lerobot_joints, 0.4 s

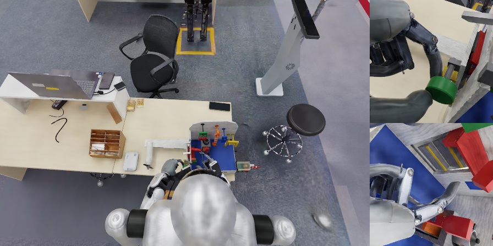R joints 1 9 21 -75 11 4 -22, 346 -12 169, 7 100 -1, 100 -7 0, 71, tips 52 100 119, 45 190 111, 15 109 55, -1 115 59, -24 114 57. L joints 11 1 -24 -121 -49 -24 24, 301 76 194, 15 -58 -80, -99 -8 -13, 13, tips 39 -123 84, 42 -135 125, 17 -105 64, 1 -110 63, -23 -110 63. Camera -19 39 1316, 47 3 -88, 4 -100 -1
{"right_j1.pos": 0.8, "right_j2.pos": 8.9, "right_j3.pos": 21.4, "right_j4.pos": -74.6, "right_j5.pos": 10.9, "right_j6.pos": 3.9, "right_j7.pos": -22.1, "right_grip.pos": 73, "right_thumb_x.pos": 51.9, "right_thumb_y.pos": 100.1, "right_thumb_z.pos": 119.0, "right_index_x.pos": 44.8, "right_index_y.pos": 190.2, "right_index_z.pos": 111.2, "right_middle_x.pos": 15.3, "right_middle_y.pos": 108.9, "right_middle_z.pos": 54.8, "right_ring_x.pos": -0.7, "right_ring_y.pos": 115.3, "right_ring_z.pos": 59.3, "right_little_x.pos": -24.3, "right_little_y.pos": 113.9, "right_little_z.pos": 57.2, "left_j1.pos": 11.3, "left_j2.pos": 0.7, "left_j3.pos": -24.4, "left_j4.pos": -121.3, "left_j5.pos": -49.4, "left_j6.pos": -24.5, "left_j7.pos": 23.7, "left_grip.pos": 15, "left_thumb_x.pos": 39.3, "left_thumb_y.pos": -123.1, "left_thumb_z.pos": 84.2, "left_index_x.pos": 42.5, "left_index_y.pos": -135.2, "left_index_z.pos": 125.0, "left_middle_x.pos": 16.8, "left_middle_y.pos": -105.2, "left_middle_z.pos": 63.9, "left_ring_x.pos": 1.2, "left_ring_y.pos": -109.9, "left_ring_z.pos": 63.2, "left_little_x.pos": -22.5, "left_little_y.pos": -110.1, "left_little_z.pos": 62.6}

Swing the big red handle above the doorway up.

{"right_j1.pos": 0.8, "right_j2.pos": 8.9, "right_j3.pos": 21.4, "right_j4.pos": -74.6, "right_j5.pos": 10.9, "right_j6.pos": 3.9, "right_j7.pos": -22.1, "right_grip.pos": 79, "right_thumb_x.pos": 51.8, "right_thumb_y.pos": 100.5, "right_thumb_z.pos": 118.9, "right_index_x.pos": 44.8, "right_index_y.pos": 189.8, "right_index_z.pos": 111.4, "right_middle_x.pos": 15.4, "right_middle_y.pos": 108.9, "right_middle_z.pos": 54.8, "right_ring_x.pos": -0.7, "right_ring_y.pos": 115.4, "right_ring_z.pos": 59.2, "right_little_x.pos": -24.3, "right_little_y.pos": 113.9, "right_little_z.pos": 57.2, "left_j1.pos": 11.6, "left_j2.pos": -1.4, "left_j3.pos": -24.4, "left_j4.pos": -120.7, "left_j5.pos": -51.5, "left_j6.pos": -24.8, "left_j7.pos": 22.4, "left_grip.pos": 7, "left_thumb_x.pos": 39.4, "left_thumb_y.pos": -123.0, "left_thumb_z.pos": 84.5, "left_index_x.pos": 42.5, "left_index_y.pos": -135.0, "left_index_z.pos": 124.9, "left_middle_x.pos": 16.8, "left_middle_y.pos": -105.2, "left_middle_z.pos": 63.9, "left_ring_x.pos": 1.2, "left_ring_y.pos": -109.9, "left_ring_z.pos": 63.2, "left_little_x.pos": -22.5, "left_little_y.pos": -110.1, "left_little_z.pos": 62.6}
